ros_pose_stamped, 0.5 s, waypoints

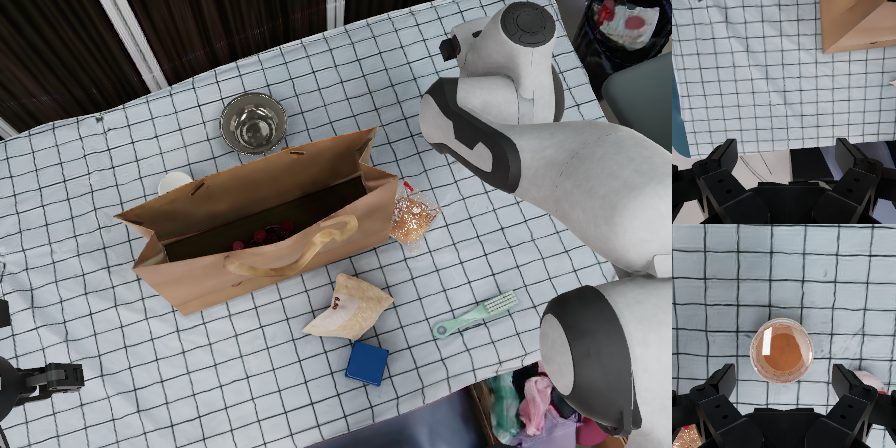R 667 -336 113, 14 1 -99, 7 -100 0, 85. L 356 343 362, 0 -1 -100, -2 -100 1, 85. Camera 252 10 1096, 27 -7 -96, -27 -96 0
right_pose: {position: {x: 0.6671, y: -0.3363, z: 0.1132}, orientation: {x: -0.997, y: -0.037, z: -0.069, w: 0.002}}
right_gripper: {position: 0.0849}
left_pose: {position: {x: 0.3558, y: 0.3427, z: 0.3619}, orientation: {x: 1.000, y: -0.011, z: 0.001, w: 0.003}}
left_gripper: {position: 0.0849}

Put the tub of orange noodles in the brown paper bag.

right_pose: {position: {x: 0.6786, y: -0.3312, z: 0.0435}, orientation: {x: -0.997, y: -0.036, z: -0.068, w: 0.002}}
left_pose: {position: {x: 0.3558, y: 0.3427, z: 0.3614}, orientation: {x: 1.000, y: -0.011, z: 0.001, w: 0.003}}
left_gripper: {position: 0.0847}
